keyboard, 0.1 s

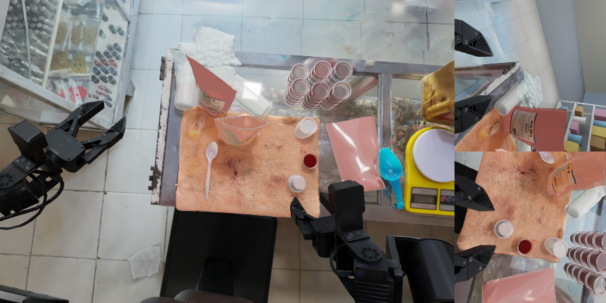R 189 658 -27, -8 90 42, 98 0 18, 55. L -269 646 177, 51 47 72, 82 0 -57, 62. Camera 773, 0 99 13, 100 0 0

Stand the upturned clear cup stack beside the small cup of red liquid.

esc
